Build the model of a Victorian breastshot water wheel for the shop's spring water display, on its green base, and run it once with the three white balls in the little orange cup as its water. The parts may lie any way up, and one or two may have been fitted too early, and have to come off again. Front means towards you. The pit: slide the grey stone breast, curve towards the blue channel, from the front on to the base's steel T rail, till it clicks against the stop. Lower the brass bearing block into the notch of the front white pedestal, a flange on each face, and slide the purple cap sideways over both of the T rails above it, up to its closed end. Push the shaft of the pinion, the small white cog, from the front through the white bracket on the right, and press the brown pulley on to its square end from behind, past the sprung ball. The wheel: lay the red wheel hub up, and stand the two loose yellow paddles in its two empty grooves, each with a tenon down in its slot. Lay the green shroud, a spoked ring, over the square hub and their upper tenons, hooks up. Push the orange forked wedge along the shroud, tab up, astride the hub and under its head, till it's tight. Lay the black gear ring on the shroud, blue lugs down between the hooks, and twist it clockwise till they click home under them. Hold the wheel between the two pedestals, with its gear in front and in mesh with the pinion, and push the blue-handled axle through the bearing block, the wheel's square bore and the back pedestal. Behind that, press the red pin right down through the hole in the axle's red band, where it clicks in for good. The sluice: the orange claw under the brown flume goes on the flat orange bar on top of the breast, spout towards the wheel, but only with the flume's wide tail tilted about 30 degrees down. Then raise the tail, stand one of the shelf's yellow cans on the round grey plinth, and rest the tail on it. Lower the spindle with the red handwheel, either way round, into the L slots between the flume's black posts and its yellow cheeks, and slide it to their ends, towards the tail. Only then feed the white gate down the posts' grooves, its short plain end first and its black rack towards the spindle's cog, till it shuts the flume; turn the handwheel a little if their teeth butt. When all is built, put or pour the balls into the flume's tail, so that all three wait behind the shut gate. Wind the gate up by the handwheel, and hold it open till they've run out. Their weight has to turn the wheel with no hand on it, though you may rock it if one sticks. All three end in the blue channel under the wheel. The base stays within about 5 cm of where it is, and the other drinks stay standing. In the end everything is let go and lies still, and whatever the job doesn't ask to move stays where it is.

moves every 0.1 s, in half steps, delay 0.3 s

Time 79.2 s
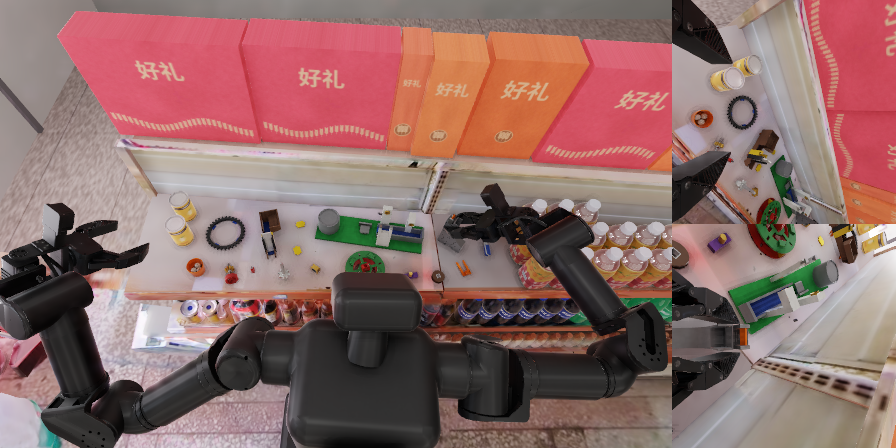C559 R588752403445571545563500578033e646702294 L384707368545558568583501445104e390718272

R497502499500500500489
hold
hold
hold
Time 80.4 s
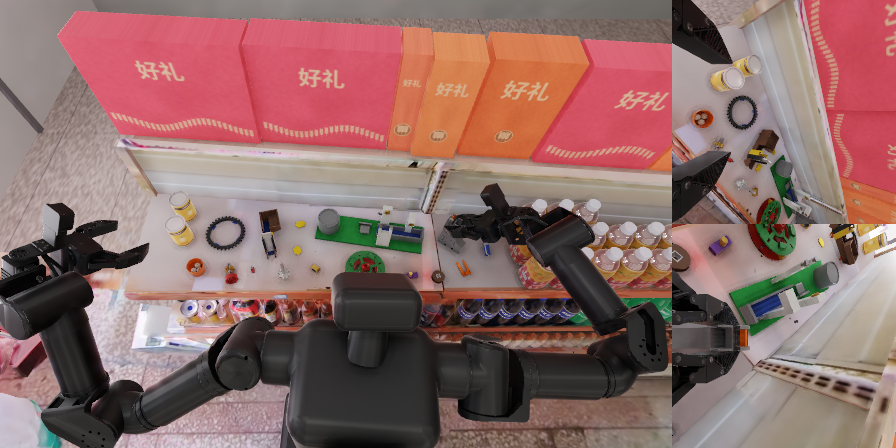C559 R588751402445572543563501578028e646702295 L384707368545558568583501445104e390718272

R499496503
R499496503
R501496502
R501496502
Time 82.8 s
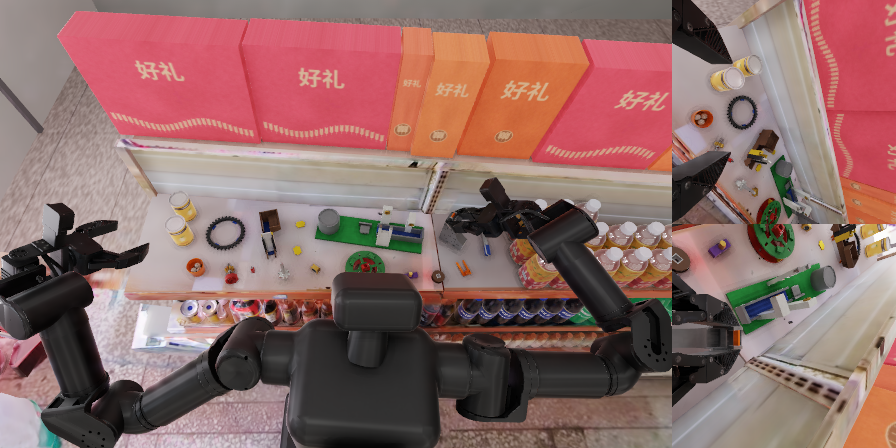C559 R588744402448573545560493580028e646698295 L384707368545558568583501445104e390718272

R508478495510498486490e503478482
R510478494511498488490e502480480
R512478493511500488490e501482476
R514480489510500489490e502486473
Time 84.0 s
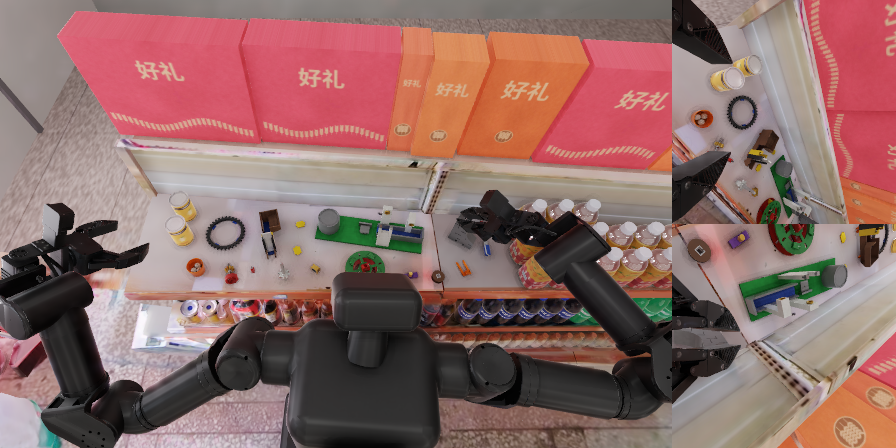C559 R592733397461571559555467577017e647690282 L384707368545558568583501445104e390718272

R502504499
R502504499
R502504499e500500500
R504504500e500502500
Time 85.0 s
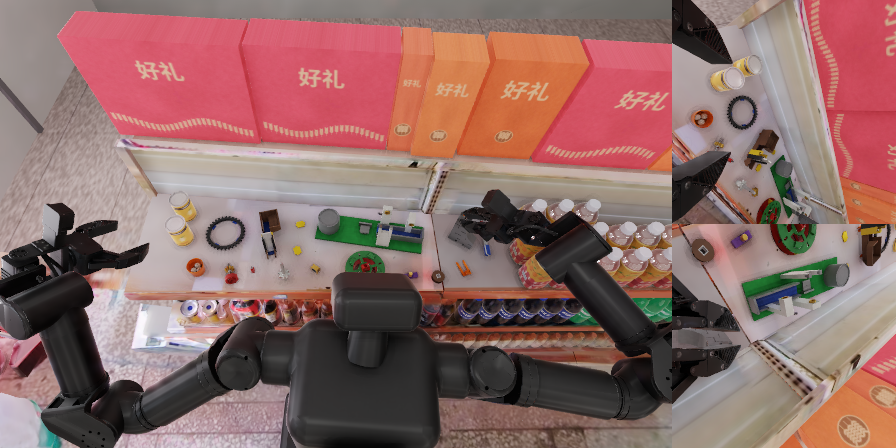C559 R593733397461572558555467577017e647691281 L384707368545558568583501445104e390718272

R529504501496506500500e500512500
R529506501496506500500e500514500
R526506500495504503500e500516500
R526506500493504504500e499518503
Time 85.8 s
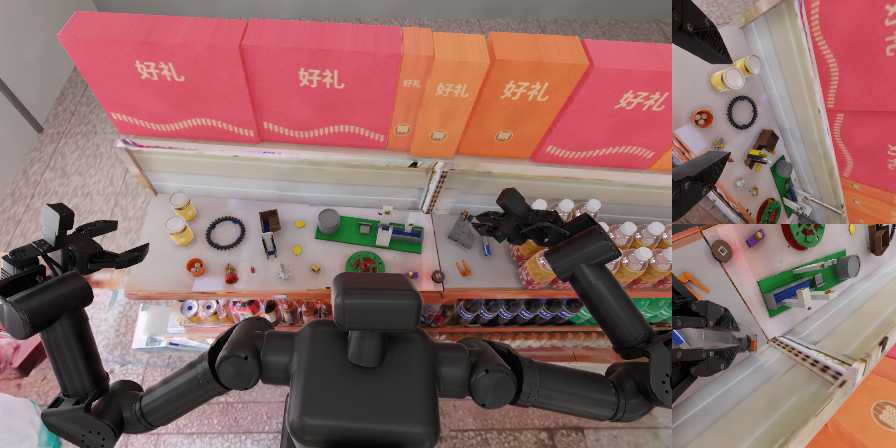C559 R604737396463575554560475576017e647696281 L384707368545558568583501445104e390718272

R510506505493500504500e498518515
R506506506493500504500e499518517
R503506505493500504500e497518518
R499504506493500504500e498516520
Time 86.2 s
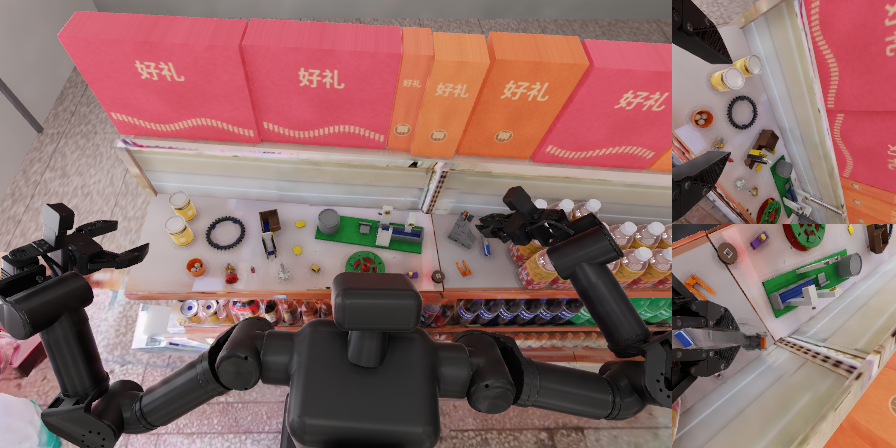C559 R607739395461577551562481576017e646700283 L384707368545558568583501445104e390718272

R497504507493498504500e498512523
R495504508493496504500e497510525
R494502509492498503500e498508527
R492500510494498502500e497504528
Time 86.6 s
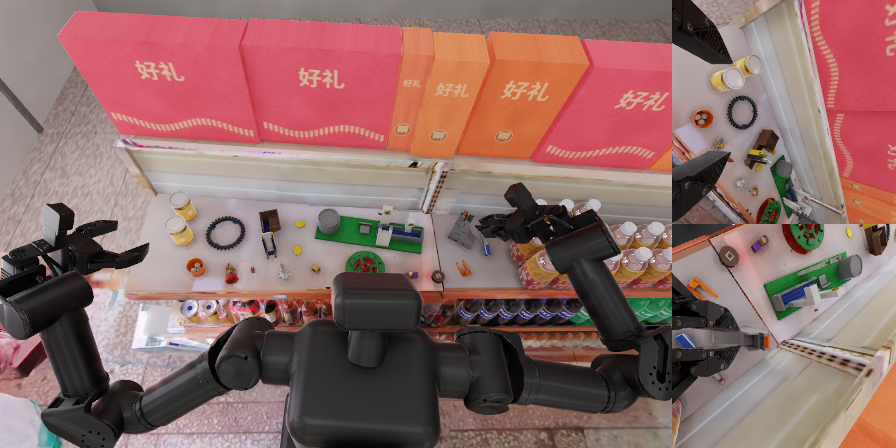C559 R607741396458579546562487578017e646703287 L384707368545558568583501445104e390718272

R492496510494496502500e497500528
R494498509493496500500e497498528
R494496509494496499500e497496528
R495494508494496499500e497496525
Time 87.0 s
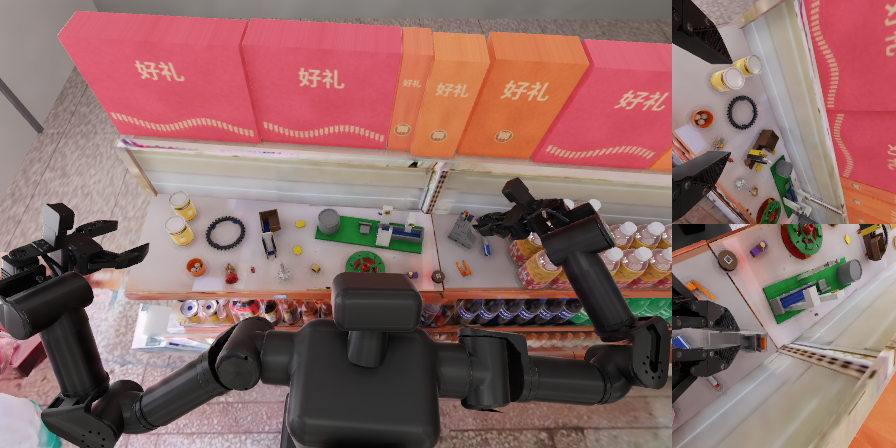C559 R605743397456580540560493580017e645705292 L384707368545558568583501445104e390718272

R497494507494498499500e496494524
R497494507496498498500e498492523
R499494506495498496500e498492520
R499494506e497492518
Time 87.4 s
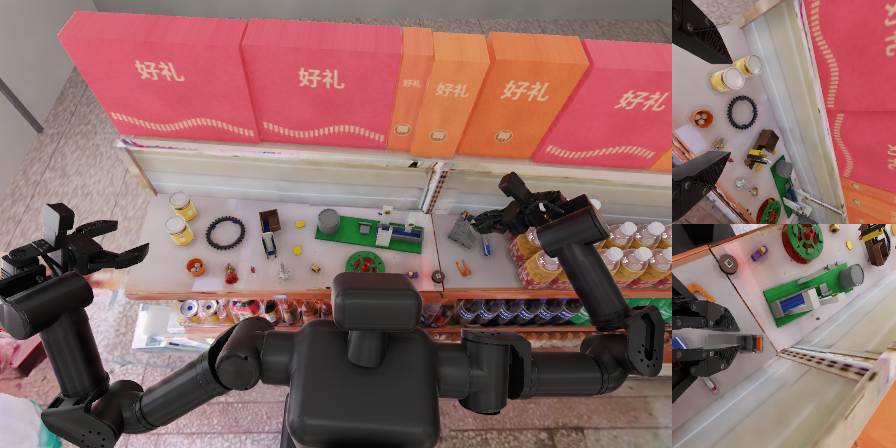C559 R604742398455582535557496582017e645704297 L384707368545558568583501445104e390718272

R499492506496500498500e498492515
R502496503e498492511
R501496502e500494507
R501498502e499496503
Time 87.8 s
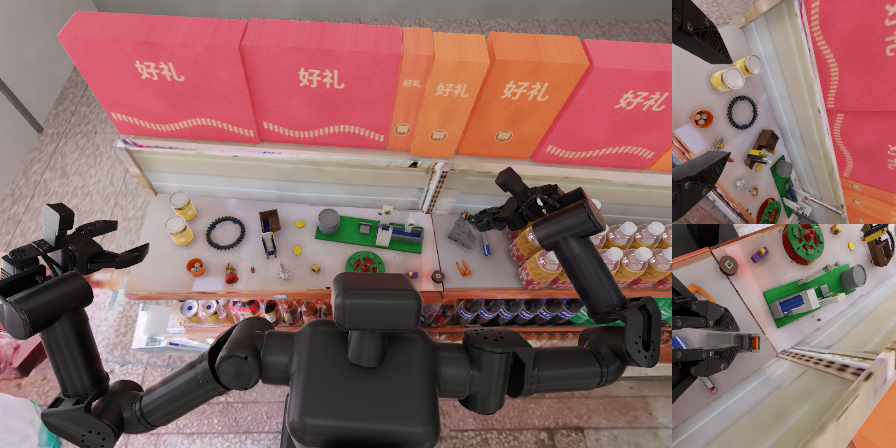C559 R603741399457584532556498583017e644703301 L384707368545558568583501445104e390718272

Re499498503
hold
hold
hold
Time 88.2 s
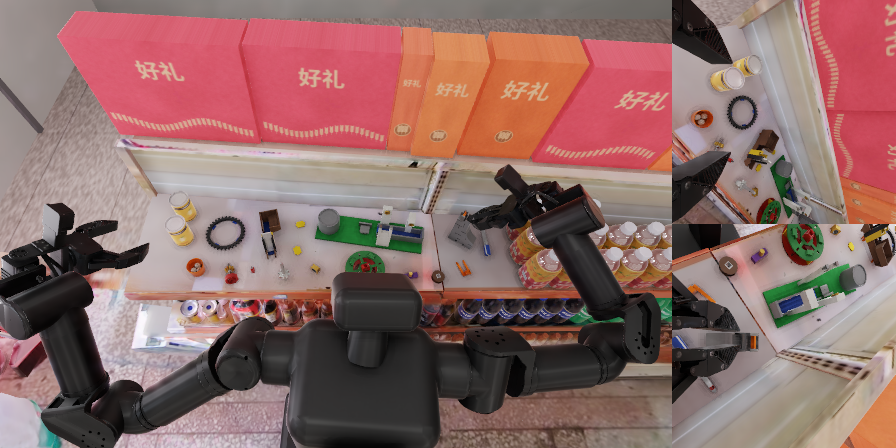C559 R603741399457585531556498583017e644702302 L384707368545558568583501445104e390718272

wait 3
R500502500497498499500e499496506
R497506502496498498500e499486510
R495506508497498495500e499480513
R499502506e499482510
R500496504e500490504
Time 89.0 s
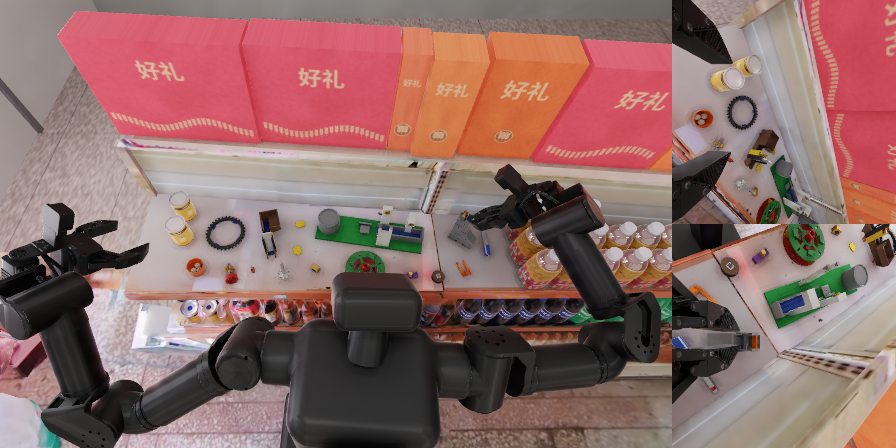C559 R603741399457585530556499583017e644701303 L384707368545558568583501445104e390718272

R501496502
hold
hold
hold
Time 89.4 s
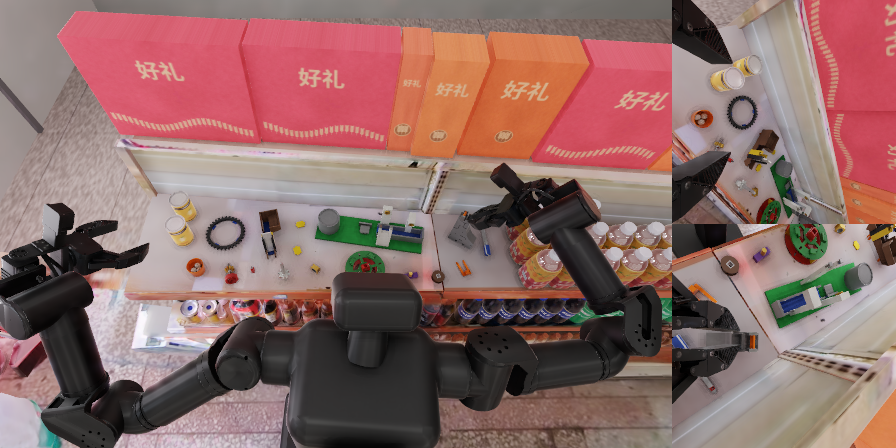C559 R603742400459587528555499583017e644699304 L384707368545558568583501445104e390718272

R497508507500504500527
R493516511498508501527
R488518510498508501520
R489516509498506501508
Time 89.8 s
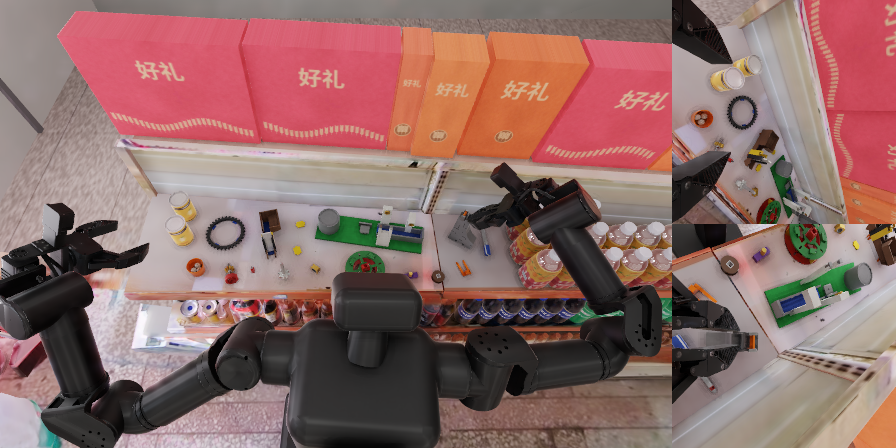C559 R603742400459587529556499583020e644699304 L384707368545558568583501445104e390718272

R493508504
R493508504
R494510506
R492512505
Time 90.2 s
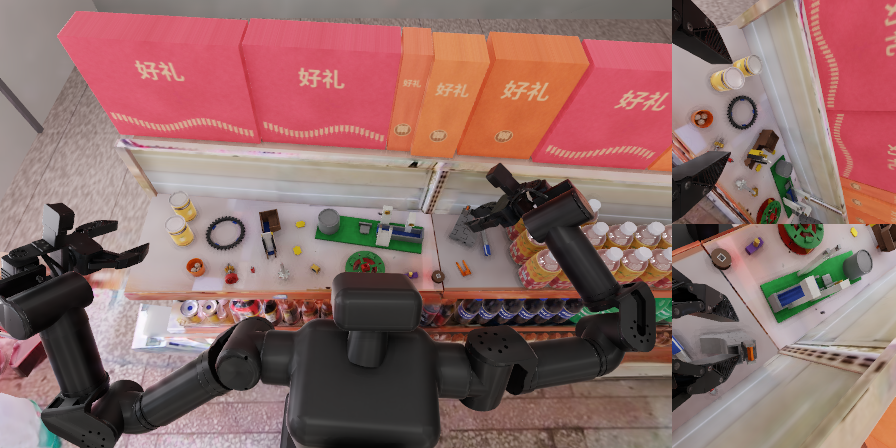C559 R602745402461587530560500580044e643701306 L384707368545558568583501445104e390718272

R490514504
R492514503
R491512501
R491512501
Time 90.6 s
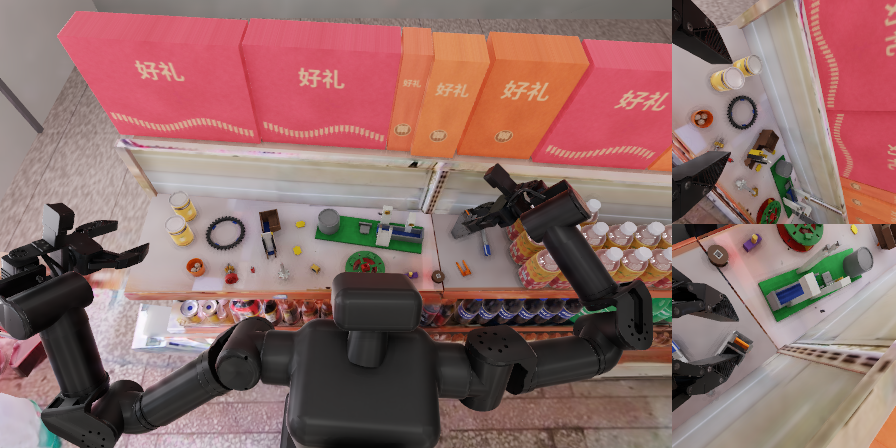C559 R601747403461587530560499580044e643701307 L384707368545558568583501445104e390718272

R491512501
R491512501
R491512501
R492512498
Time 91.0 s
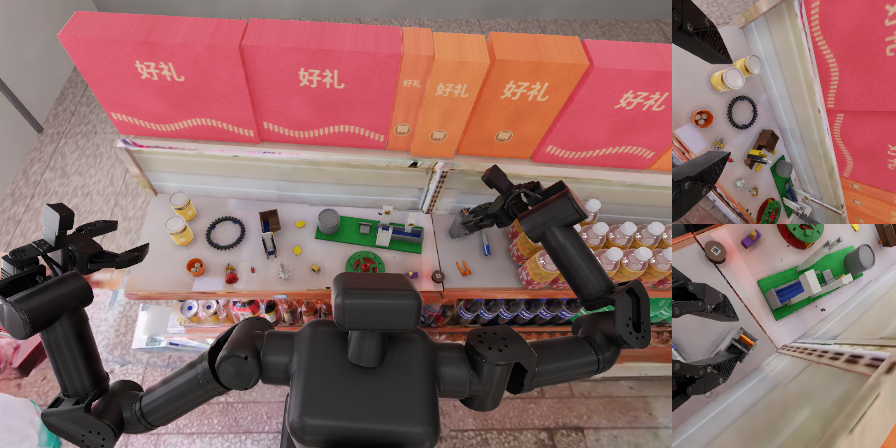C559 R600749404461587531560499580045e642702308 L384707368545558568583501445104e390718272

R492512498
R493512500
R491512501
R493512500
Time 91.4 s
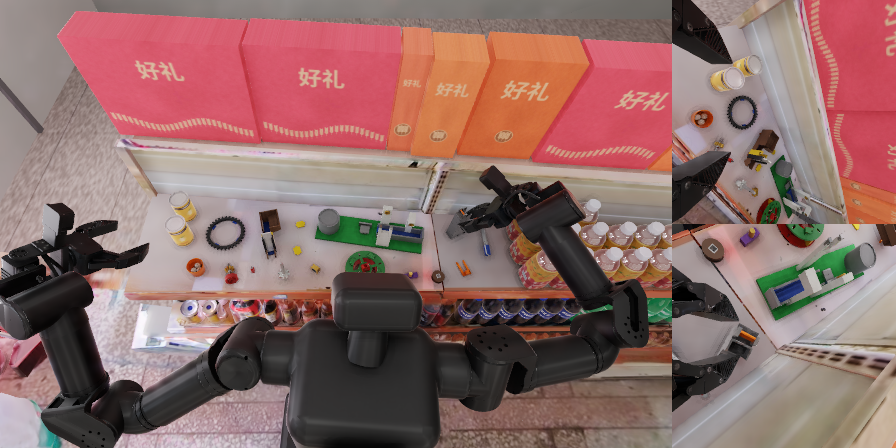C559 R600750405461587531561499580045e642703308 L384707368545558568583501445104e390718272

R493510500
R493508500
R496506500500500500472
R497504499500500500472
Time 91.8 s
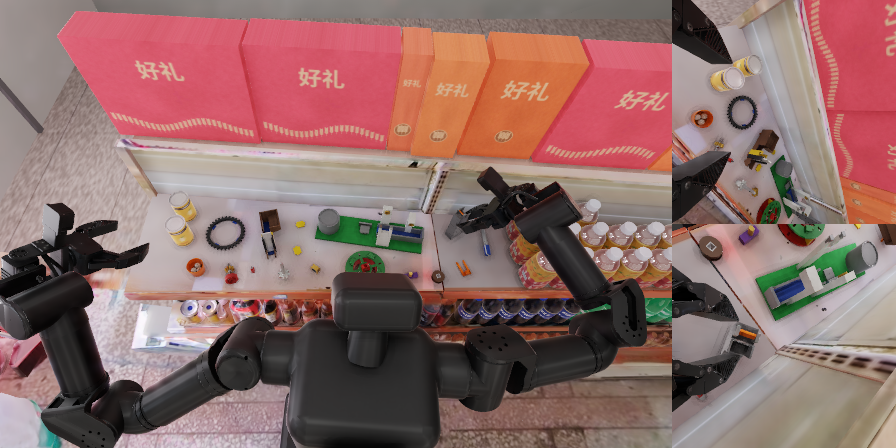C559 R599752405461587530560500580045e642704309 L384707368545558568583501445104e390718272

R496502498498500501476
R496502498498500501476
R496502498500500500476
R496502498
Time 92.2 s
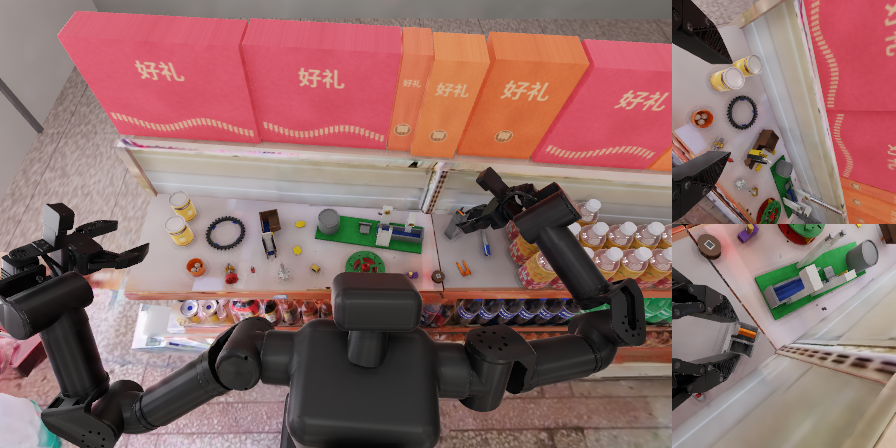C559 R599752405461587531561499580042e642704309 L384707368545558568583501445104e390718272

R496502498
R496502498
R496502498
R496502498
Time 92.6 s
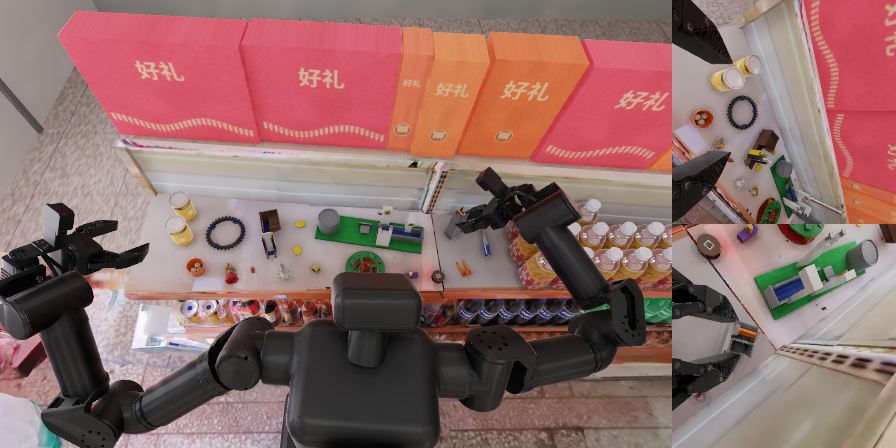C559 R598752405461587531561499579042e642704309 L384707368545558568583501445104e390718272

R499502498
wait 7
R500500500
R500500500500500500517
R500500500500500500517
R500500500500500500515
R502496503502500499507
R502496503
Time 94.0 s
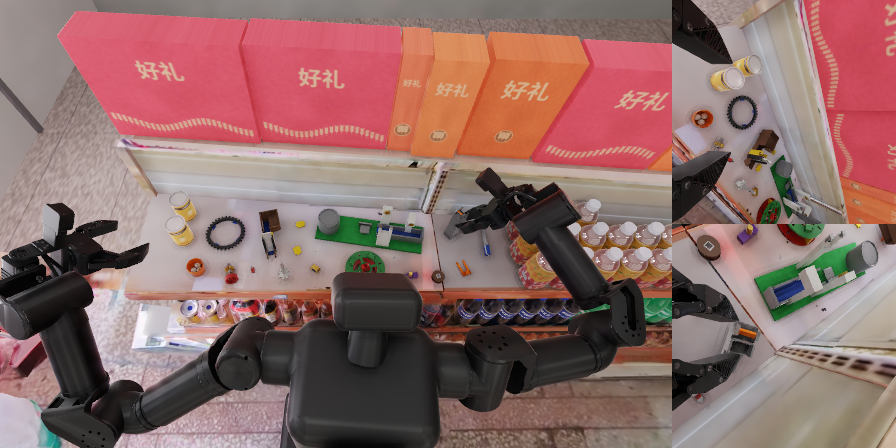C559 R598753405461587530560500580047e642704309 L384707368545558568583501445104e390718272

R502494503
R500494504
R500494504
R514468496
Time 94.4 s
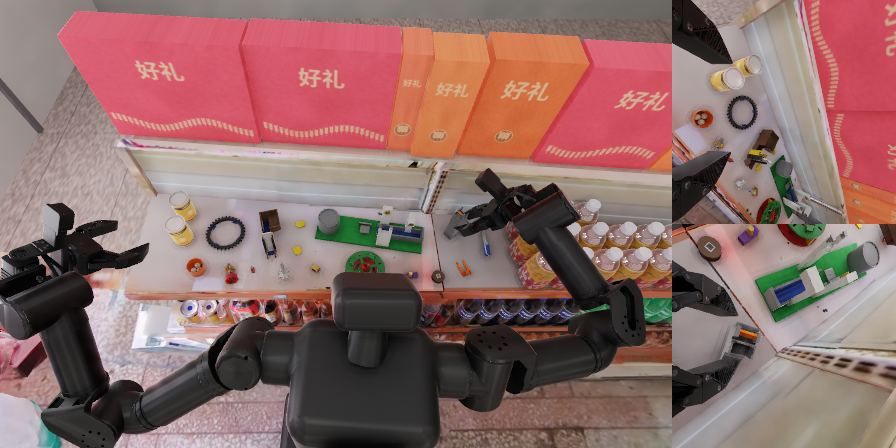C559 R598753405460587530560500580058e642704308 L384707368545558568583501445104e390718272

R525444487
R535428488
R533426489
R521452496
R509478504
R503492505
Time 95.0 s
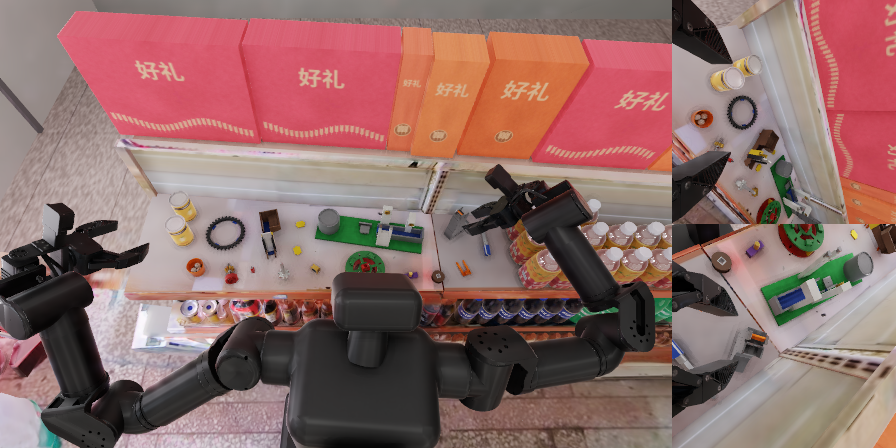C559 R602744401460587529560501580058e643700306 L384707368545558568583501445104e390718272

R503492505
R503492505
R503492505
R503492505
R502494503
R502494503
R501496502
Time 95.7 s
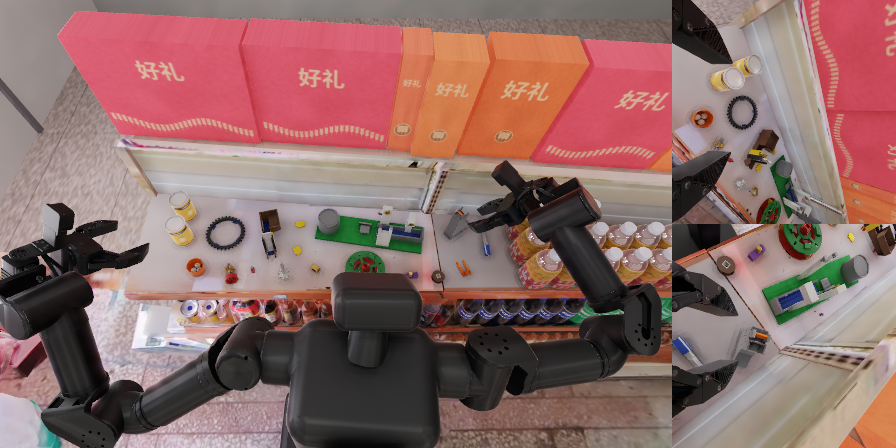C559 R604741400461587530560500580058e644699305 L384707368545558568583501445104e390718272

hold
hold
hold
R498498501e500500500
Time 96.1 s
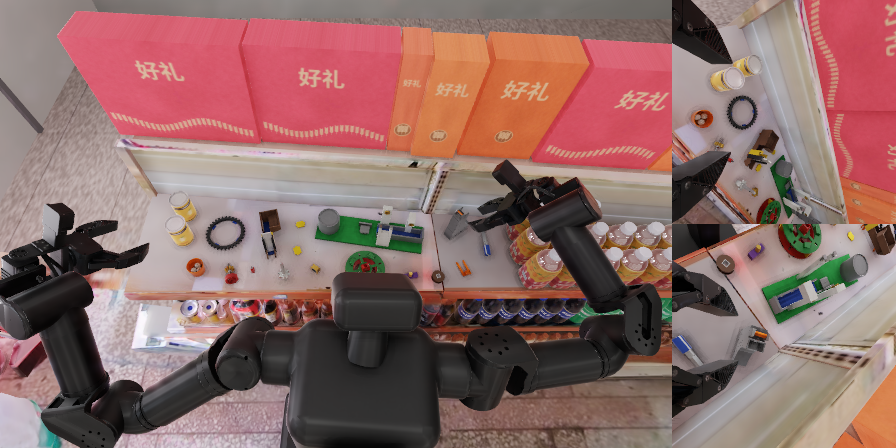C559 R604740401461587531560499580058e644698305 L384707368545558568583501445104e390718272

R490496506501494502500e498498504
R479494511502486503500e496496509
R472496515503480505500e497492514
R470492519505476504500e496488517
R468490518505472504500e494486520
R469486515506470501500e492482521
R477486512504468500500e492478521
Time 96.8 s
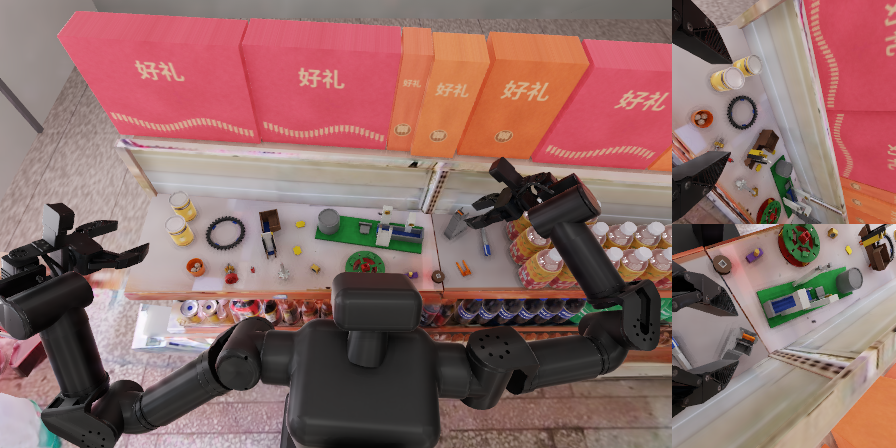C559 R599739403455585528551499586058e643697307 L384707368545558568583501445104e390718272

R482484509506466498500e492474521
R493486507507468496500e493470519
R501484502506468494500e492468517
R512484500505470492500e491466515
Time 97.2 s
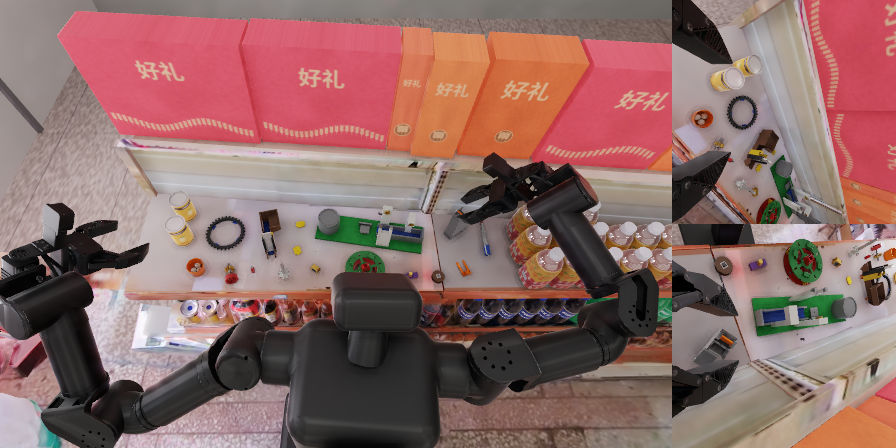C559 R593736406448583520529496595058e642693311 L384707368545558568583501445104e390718272

R519484497505474490500e493466511
R525486494505478490500e493468507
R526486493504480491500e494472506
R528488492501484490500e495476503
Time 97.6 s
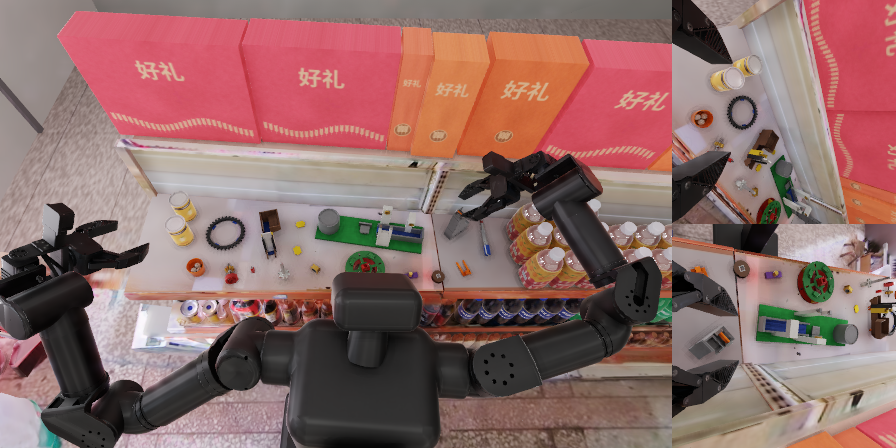C559 R594733406448585511506491599058e640687314 L384707368545558568583501445104e390718272

R523492495502488492500e497482502
R515496498501494494500e497488499
R506500498e500494500
R502500499
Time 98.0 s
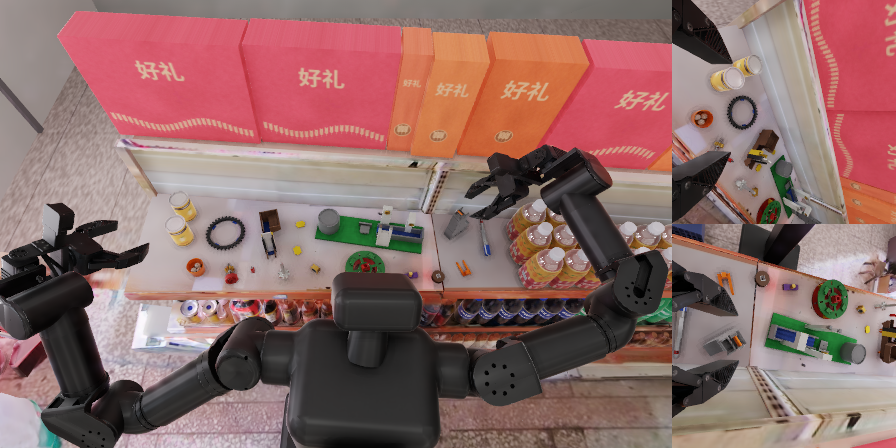C559 R598731404453588506491489599058e639682315 L384707368545558568583501445104e390718272

hold
hold
hold
R495510503501492494500e495496510
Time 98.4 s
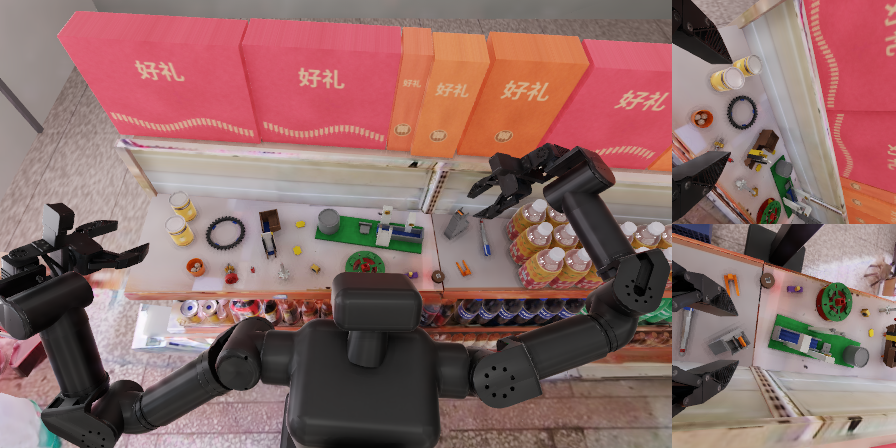C559 R600730404454589506490488599058e639681316 L384707368545558568583501445104e390718272

R485526510504472476500e479484534
R476544515507450455500e461468558
R476548515505440445500e448458568
R490540511503444448500e447460562
R502522506499462465500e462472538
R505508504498486485500e483488518
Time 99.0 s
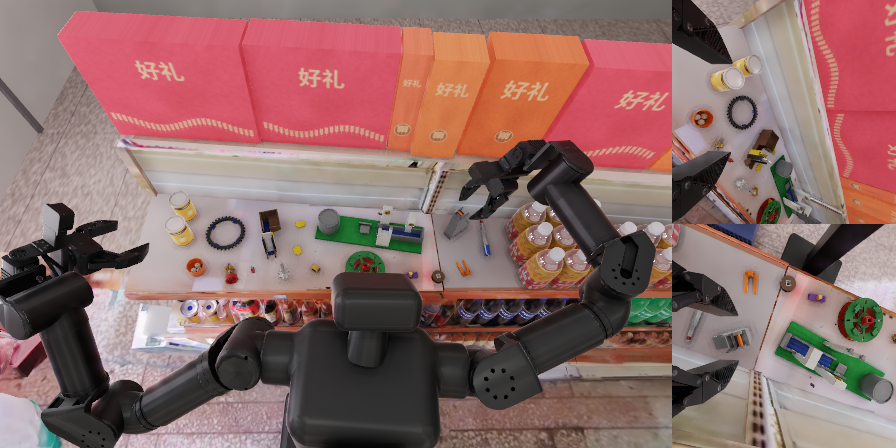C559 R597737406475597500462490592058e634677323 L384707368545558568583501445104e390718272

hold
hold
hold
hold
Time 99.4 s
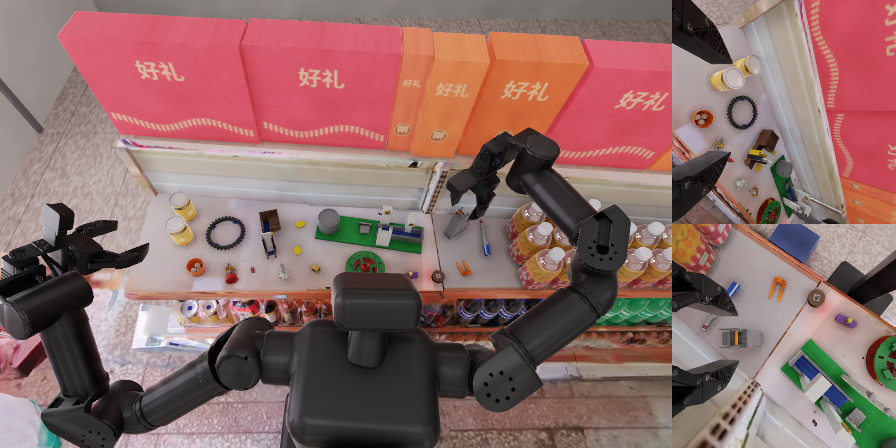C559 R596740407496600497442500581058e627672331 L384707368545558568583501445104e390718272

R500512500500500500486
R500520500502500499486
R502524499500500500489
R502520499
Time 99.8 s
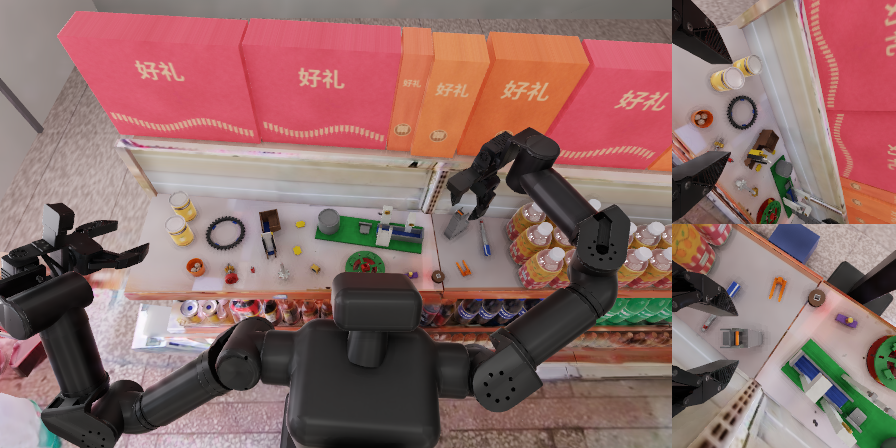C559 R597741408496600497442500582057e627672331 L384707368545558568583501445104e390718272

R503520501
R503514501
R502514499
R500512500
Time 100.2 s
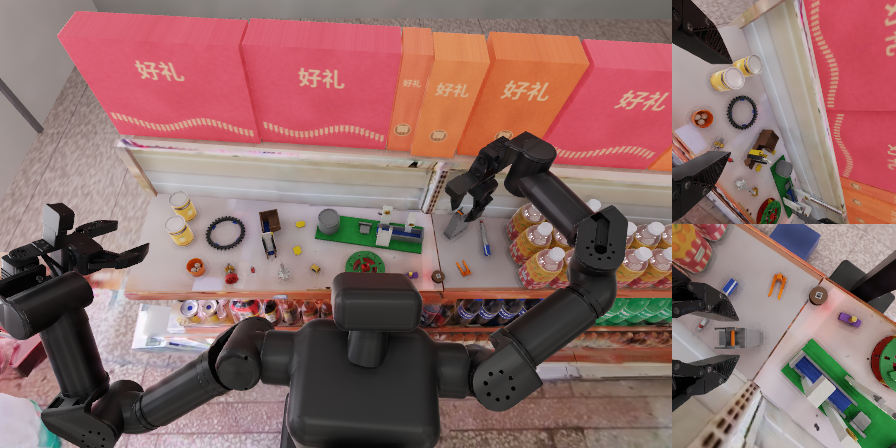C559 R597745408496600497442500581045e628673331 L384707368545558568583501445104e390718272

R501514497
R499512498
R500512500e497494499
R500510500e497492499
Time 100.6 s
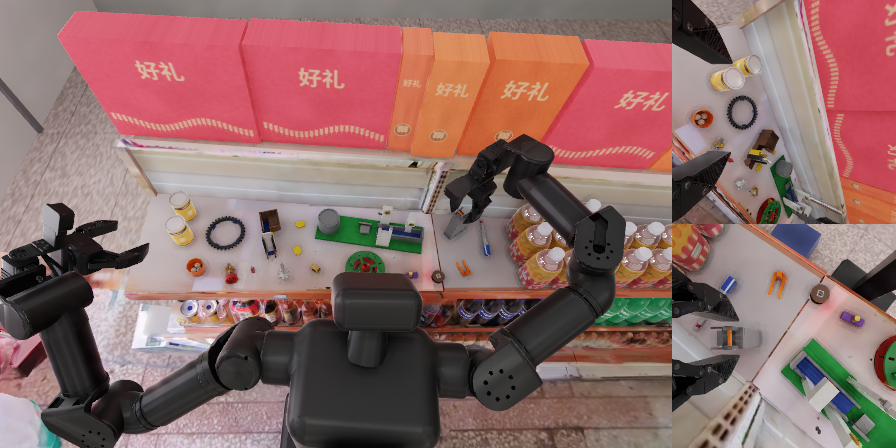C559 R597747408496600497442500581045e628674331 L384707368545558568583501445104e390718272

R502508499
R500506500
R499508498
R500510500
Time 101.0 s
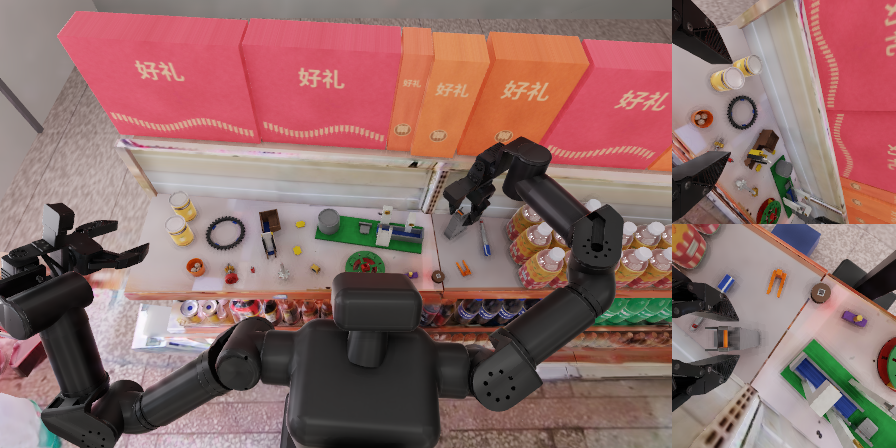C559 R597750407496600497442500582045e627674331 L384707368545558568583501445104e390718272

R500510500
R500510500
R500510500
R500510500
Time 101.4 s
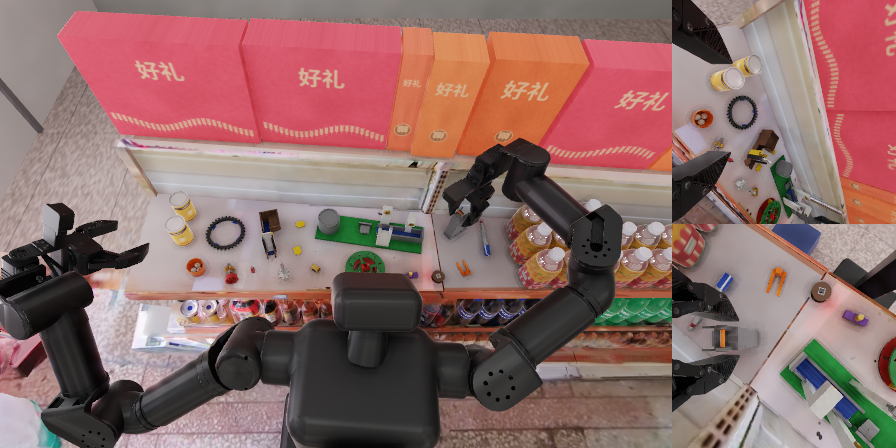C559 R597751407496600497442500581045e627674331 L384707368545558568583501445104e390718272

R499508498
R499504498502500499472
R500502500502500499472
R500500500500500500479
